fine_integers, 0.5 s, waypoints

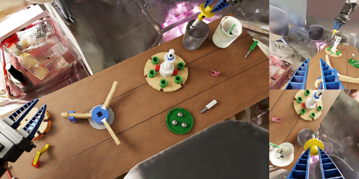R 454 -395 336, 14 36 -92, 77 55 33, 19. L 398 161 306, 48 -88 -2, -86 -48 19, 27. Camera 131 19 878, 32 -16 -93, -45 -89 0
45359,-39497,33607,-13378,-27352,-6052,1868,39836,16125,30580,16281,-7652,14213,2678

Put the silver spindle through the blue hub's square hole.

45363,-39497,33615,-13380,-27369,-6056,0,38946,14678,30379,16803,-64,14263,2754
